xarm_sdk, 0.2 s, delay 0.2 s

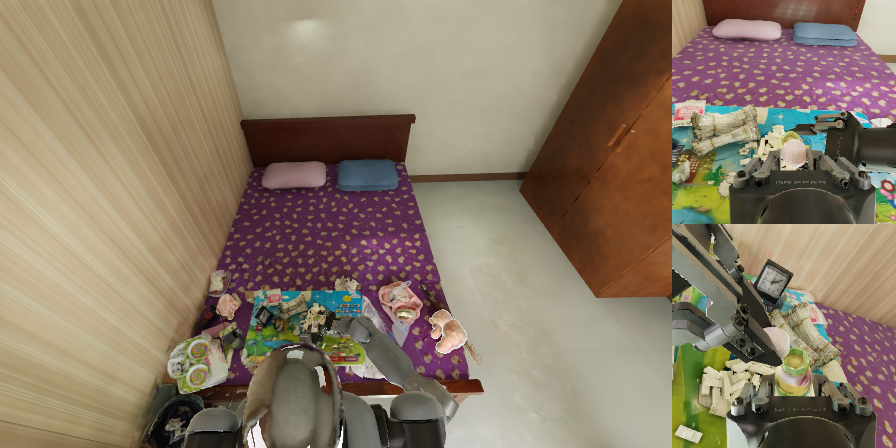R 521 33 343, 50 67 -56, 85 -25 46, 43. L 462 32 403, 82 -9 -57, -7 -100 6, 32. Camera -95 -66 1607, 70 -2 -72, -6 -100 -3
right.set_servo_cartesian([520.6, 32.5, 342.6, 140.3, -43.6, 103.6])
right.set_gripper_position(355)
left.set_servo_cartesian([461.9, 32.0, 403.1, 174.0, -54.9, 0.8])
left.set_gripper_position(267)

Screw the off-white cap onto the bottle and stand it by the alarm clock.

right.set_servo_cartesian([520.9, 32.3, 343.0, 140.3, -43.5, 103.5])
right.set_gripper_position(0)
left.set_servo_cartesian([485.4, 32.3, 400.1, 174.0, -54.9, 0.8])
left.set_gripper_position(0)
